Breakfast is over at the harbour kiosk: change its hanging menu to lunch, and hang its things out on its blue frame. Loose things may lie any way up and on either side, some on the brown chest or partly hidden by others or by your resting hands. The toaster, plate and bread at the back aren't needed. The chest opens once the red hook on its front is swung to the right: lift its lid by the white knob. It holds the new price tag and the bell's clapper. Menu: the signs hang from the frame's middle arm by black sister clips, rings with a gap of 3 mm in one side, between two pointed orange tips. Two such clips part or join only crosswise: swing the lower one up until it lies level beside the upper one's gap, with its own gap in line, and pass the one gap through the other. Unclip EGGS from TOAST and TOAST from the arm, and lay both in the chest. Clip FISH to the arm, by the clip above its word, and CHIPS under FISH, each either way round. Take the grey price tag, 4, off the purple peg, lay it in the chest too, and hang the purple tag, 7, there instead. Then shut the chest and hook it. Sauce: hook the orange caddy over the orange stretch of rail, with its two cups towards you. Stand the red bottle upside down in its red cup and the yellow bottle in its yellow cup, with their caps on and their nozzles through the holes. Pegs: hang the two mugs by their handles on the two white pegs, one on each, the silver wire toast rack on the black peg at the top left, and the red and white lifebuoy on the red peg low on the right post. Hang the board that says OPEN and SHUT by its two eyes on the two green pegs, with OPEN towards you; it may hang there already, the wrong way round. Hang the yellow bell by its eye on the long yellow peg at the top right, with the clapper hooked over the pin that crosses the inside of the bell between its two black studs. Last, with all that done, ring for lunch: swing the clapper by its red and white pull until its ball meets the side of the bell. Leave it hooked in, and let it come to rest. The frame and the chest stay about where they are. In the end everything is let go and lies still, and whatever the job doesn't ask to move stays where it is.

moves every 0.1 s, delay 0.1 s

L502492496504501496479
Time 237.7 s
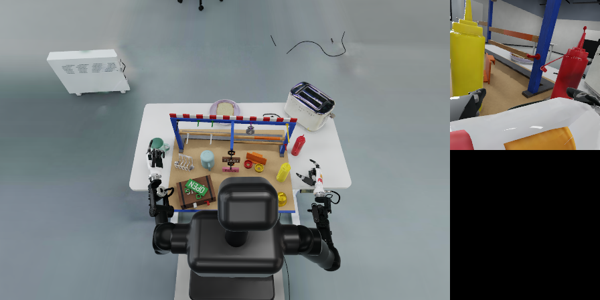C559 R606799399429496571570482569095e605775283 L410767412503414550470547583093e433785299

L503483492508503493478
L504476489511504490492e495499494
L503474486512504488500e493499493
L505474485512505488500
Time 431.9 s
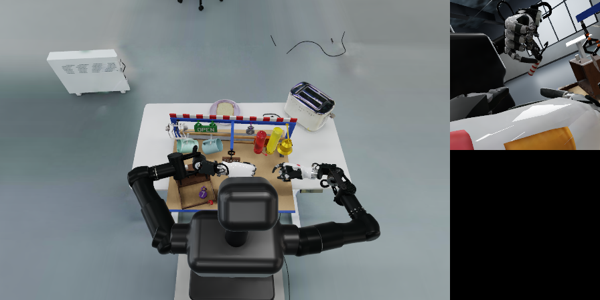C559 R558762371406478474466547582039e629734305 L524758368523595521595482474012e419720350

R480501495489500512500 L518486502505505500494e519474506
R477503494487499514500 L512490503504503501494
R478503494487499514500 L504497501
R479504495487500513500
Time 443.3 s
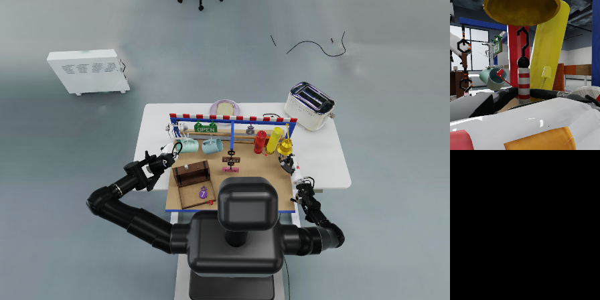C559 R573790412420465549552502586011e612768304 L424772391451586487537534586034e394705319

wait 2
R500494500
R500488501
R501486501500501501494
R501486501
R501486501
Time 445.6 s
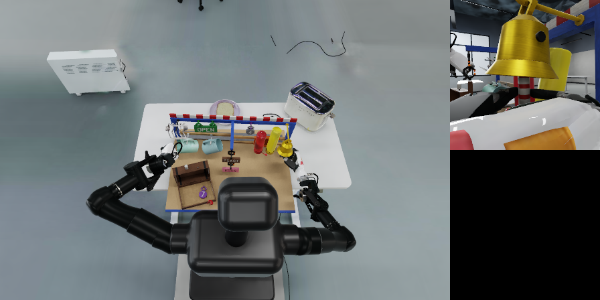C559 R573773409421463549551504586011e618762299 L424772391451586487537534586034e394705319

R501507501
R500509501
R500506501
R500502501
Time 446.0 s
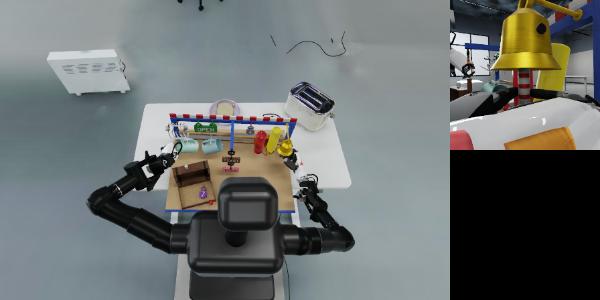C559 R573776409422462549552504585011e617763300 L424772391451586487537534586034e394705319

hold
R499500503
R500500506
R500501508
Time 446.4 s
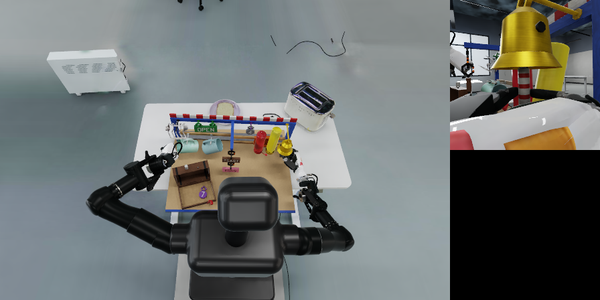C559 R573775410422462549552504585011e617763300 L424772391451586487537534586034e394705319

R500501505
R499500502
hold
hold
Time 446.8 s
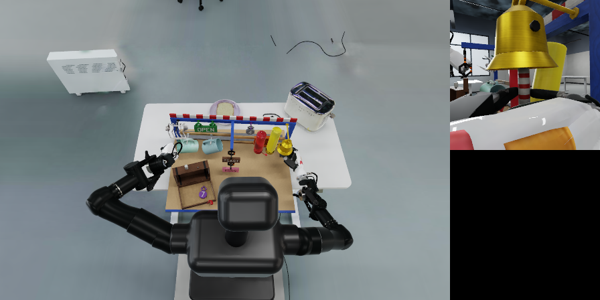C559 R573775411422462549552504585011e616764302 L424772391451586487537534586034e394705319

hold
R500506502
R500511504
R500517503
R500522500
R501522499496501500494
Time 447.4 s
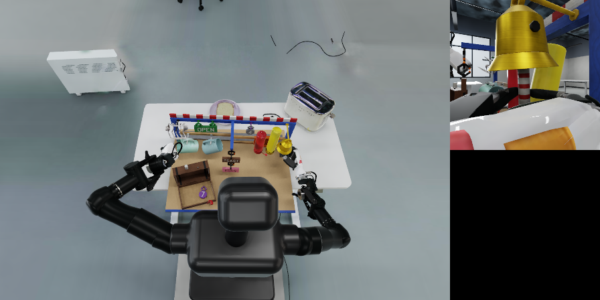C559 R573775413422459547551500586011e615765303 L424772391451586487537534586034e394705319

R501526498494501499494
R502530498494501499494
R502532498493501498494
R502533498492500498494
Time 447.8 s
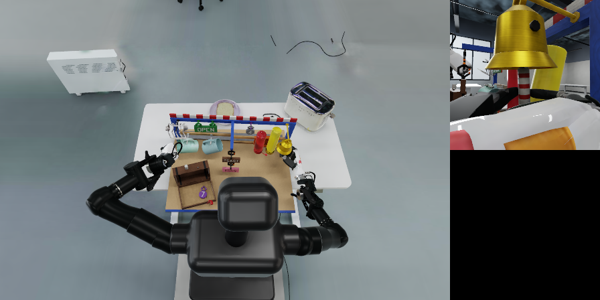C559 R573775413423456546552499586011e613766304 L424772391451586487537534586034e394705319

R502536497492500498494
R502539497492501498494
R502542497492501497494
R502544497491501497494
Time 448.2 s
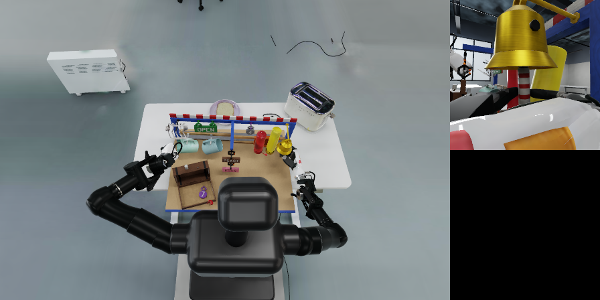C559 R573775413423456545551498586011e613767304 L424772391451586487537534586034e394705319

R502544497491501498494
R502544497491501498494
R501544497491500498494
R502544497491500498494
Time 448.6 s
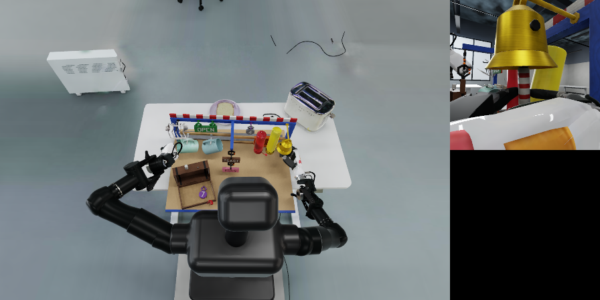C559 R573776413423457547552500586010e613767304 L424772391451586487537534586034e394705319

R500500500500500500494
R500500500500500500494
R499488500505499501500
R501507500
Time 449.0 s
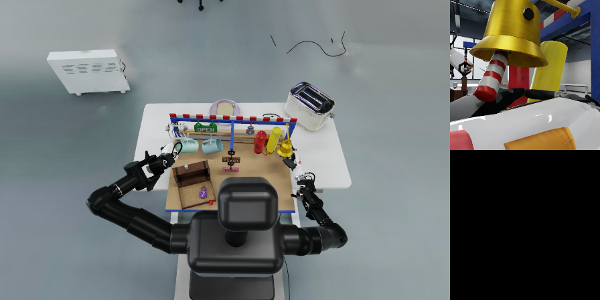C559 R573779413422457546551500586000e613767304 L424772391451586487537534586034e394705319

hold
hold
hold
hold
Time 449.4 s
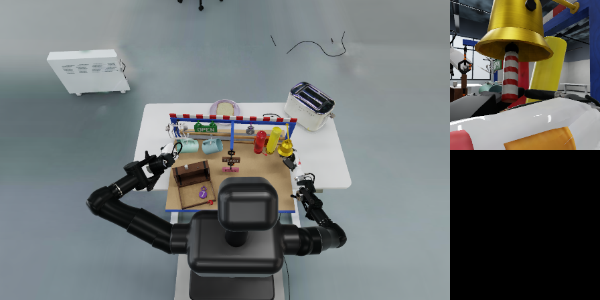C559 R573779413422457546551500586000e613767304 L424772391451586487537534586034e394705319

hold
hold
hold
hold
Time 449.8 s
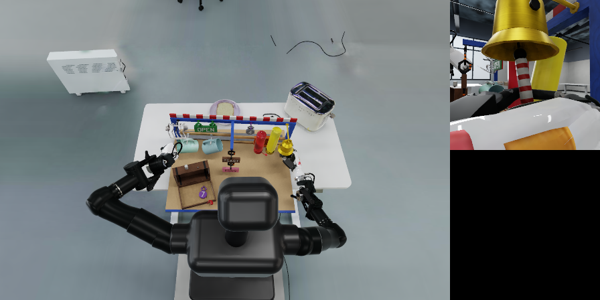C559 R573779413422457546551500586000e612767304 L424772391451586487537534586034e394705319

hold
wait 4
R501503499
R501507499
R501510499
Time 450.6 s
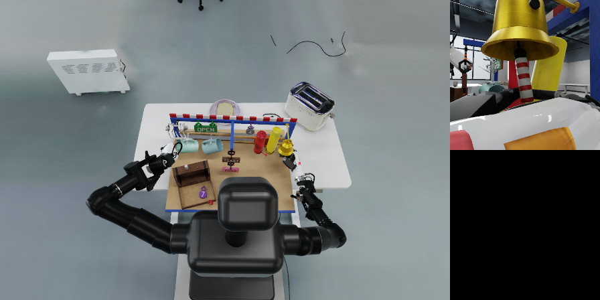C559 R573780413422457546551499586000e612768304 L424772391451586487537534586034e394705319

R501510499
R501506499
R501505499
R500506499
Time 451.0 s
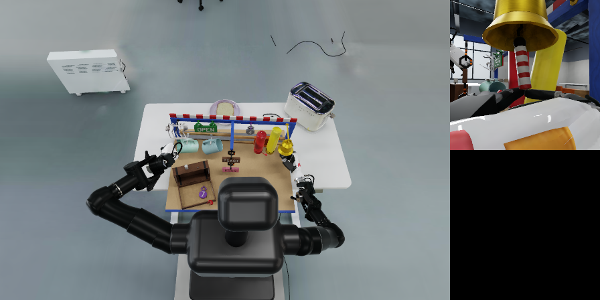C559 R573783412422457546551499586000e611769304 L424772391451586487537534586034e394705319

R500507499e494507497
R501507499e493507496
R503508499
R502506499
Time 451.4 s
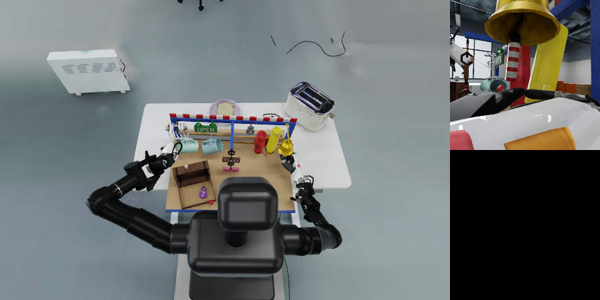C559 R573786412422457546551499586000e609771303 L424772391451586487537534586034e394705319

R501503500
hold
hold
hold
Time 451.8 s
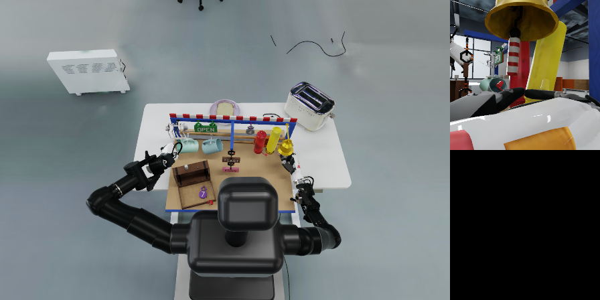C559 R574786412422457546551500586000e609771303 L424772391451586487537534586034e394705319

hold
hold
hold
hold
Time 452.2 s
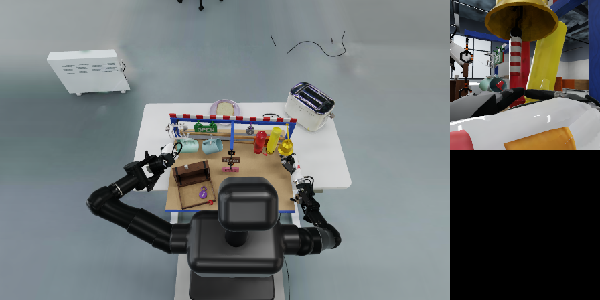C559 R574786412422457546551500586000e609771303 L424772391451586487537534586034e394705319

hold
hold
hold
hold
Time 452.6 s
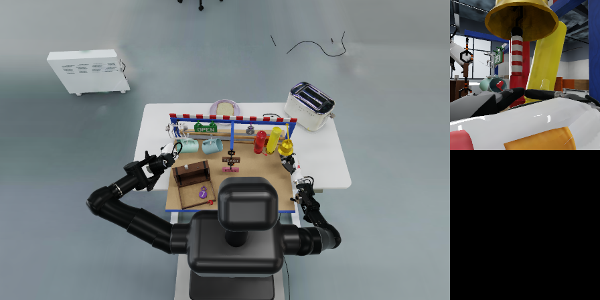C559 R574786412422457546551500586000e609771303 L424772391451586487537534586034e394705319

hold
hold
hold
hold
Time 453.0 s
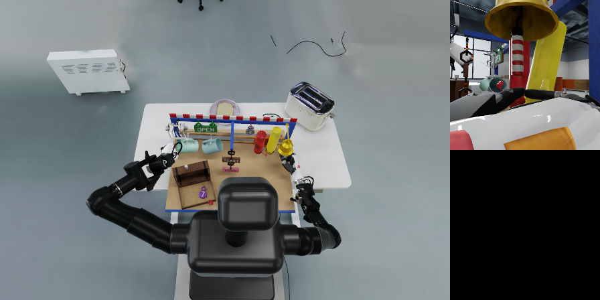C559 R574786412422457546551500586000e609771303 L424772391451586487537534586034e394705319

hold
hold
hold
hold
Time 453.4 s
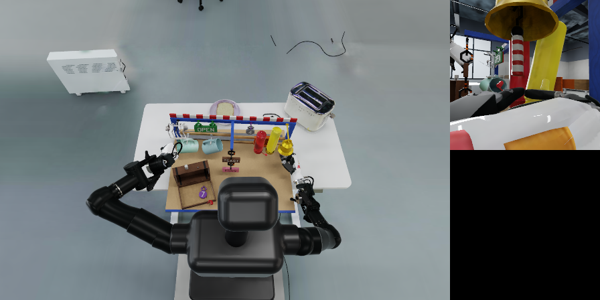C559 R574786412422457546551500586000e609771302 L424772391451586487537534586034e394705319

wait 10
R499503487496499503540
R497506475491498507540
R496508467488499511540
R495507465488500513531
R497505477492500508519
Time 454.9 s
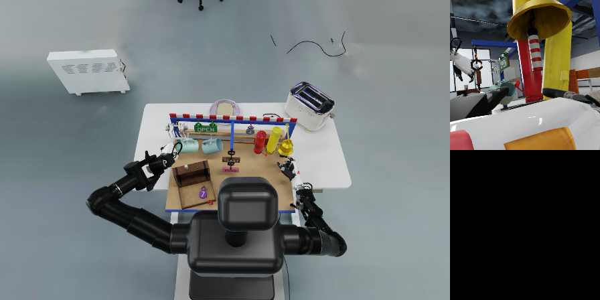C559 R572788402427454550549516586047e612769295 L424772391451586487537534586034e394705319

R496502481492500509508
R493498477490500513500
R490496475489500515500
R490494479490501516500e498497476
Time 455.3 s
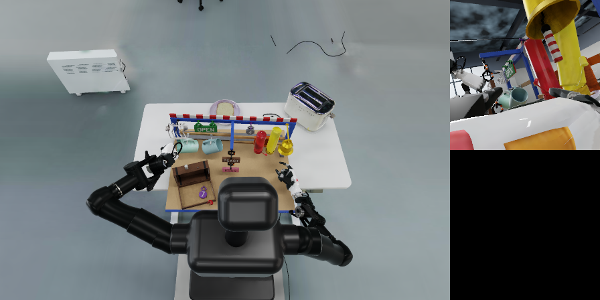C559 R570788393435449556544535583058e614767286 L424772391451586487537534586034e394705319

R489491484490500517500e497499480
R489489486490500517500
R489486490491500516500
R488486493491500516500
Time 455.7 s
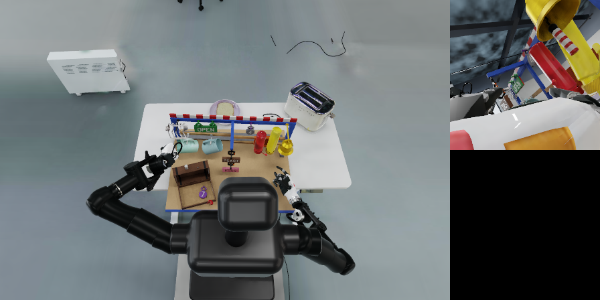C559 R565783386450443566531559575058e613766278 L424772391451586487537534586034e394705319

R488485496491499517500
R488484498490499517500
R488484501490499516500
R487483503491499516500
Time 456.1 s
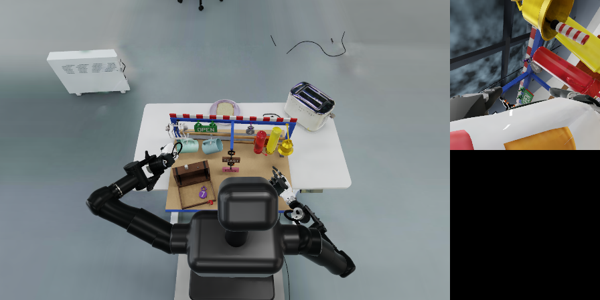C559 R560777386464443574514575565058e612767278 L424772391451586487537534586034e394705319

R487482506491498516500
R487482507491498516500
R488482509491498516500
R487483510490498516500
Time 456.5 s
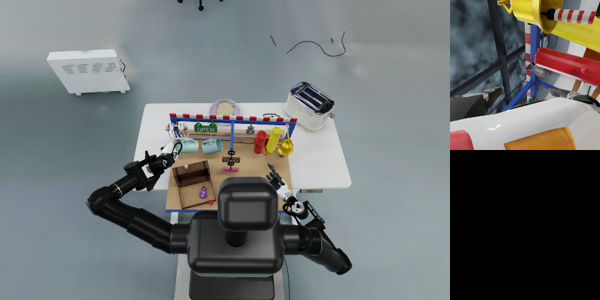C559 R555771389475448582493585552058e610770282 L424772391451586487537534586034e394705319

R487483513490498515500
R486483514491498516500
R486485515490499516500
R487488517489499515500e495504530
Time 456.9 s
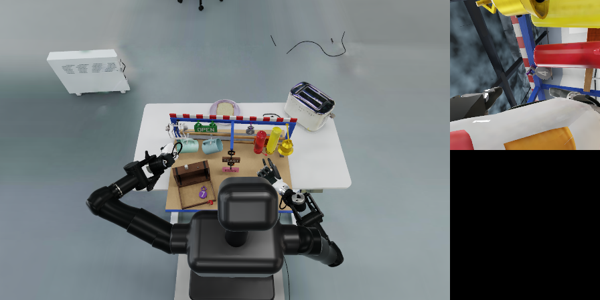C559 R550766393483456588475588540058e607774289 L424772391451586487537534586035e394705319

R486487519490499515500e509491536
R486490520489499514500
R485492522489500513500
R484492523490501513500
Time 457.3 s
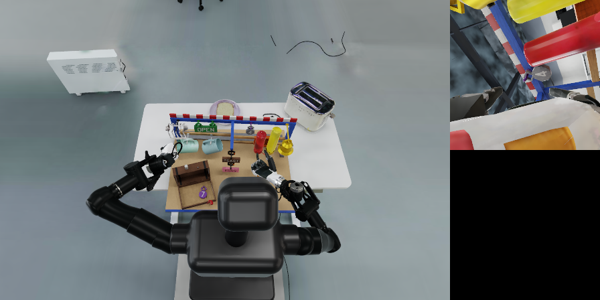C559 R543762402492471595452585522058e606773304 L424772391451586487537534586035e394705319

R482493524490501514500
R483495522490501514500e488497529
R489496515494501509500
R491497512496501506500
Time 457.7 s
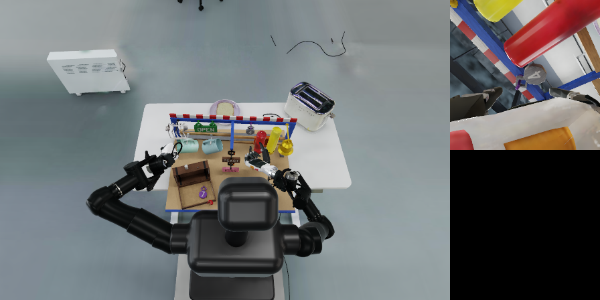C559 R538760410498482598439578513058e603772314 L424772391451586487537534586035e394705319

R490499512495501507500e498493516
R491498511496501506500e502489516
R494499510497501504500
R496500506498500503500
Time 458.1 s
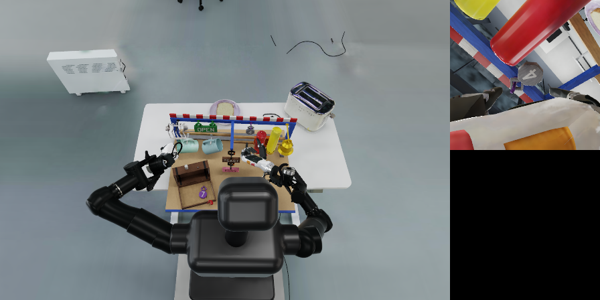C559 R534760414501488599432573509058e602769320 L424772391451586487537534586035e394705319

R497500504498500503500e506490508
R496499505498501503500e509487509
R496499506498501502500
R496500505498500503500
